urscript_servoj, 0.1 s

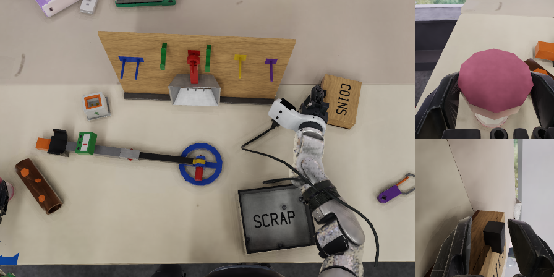R joints -46 -29 38 32 -28 36 1, 458 -206 41, 90 -21 -38, 33 -23 92, 33. L joints -4 72 -34 59 -96 -21 -44, 240 482 73, 92 11 -37, 12 -99 1, 57. Camera 72 33 959, 29 0 -96, 0 -100 0
servoj([-0.8098, -0.5009, 0.6698, 0.5664, -0.4891, 0.6328, 0.0215]) # right
rq_move(150) # right
servoj([-0.0684, 1.2481, -0.5857, 1.0239, -1.6753, -0.3612, -0.7714]) # left
rq_move(75) # left

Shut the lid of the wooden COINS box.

servoj([-0.8440, -0.4774, 0.7171, 0.6440, -0.5268, 0.6611, 0.0317]) # right
rq_move(147) # right
servoj([-0.0584, 1.2456, -0.5863, 1.0263, -1.6705, -0.3598, -0.7636]) # left
rq_move(10) # left
